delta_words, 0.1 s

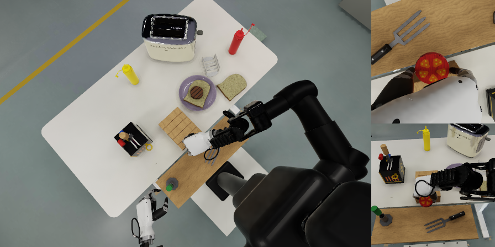R 48 850 46, 3 100 -4, -90 1 -44, 61, tips -21 103 188, -19 180 202, -34 117 152, -55 123 145, -76 129 139. L -97 815 -153, 63 50 60, -69 0 73, 35, tips 20 129 171, 22 198 183, 30 145 130, 52 150 125, 74 154 119. Camera 953, 0 98 18, 100 0 0

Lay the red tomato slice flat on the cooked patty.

R right 5 up 8 away 71 cw 5 tipleft 1 close 3t500500500i500500500 L right 0 tipaway 0 open 7t500500500i500500500l500500500
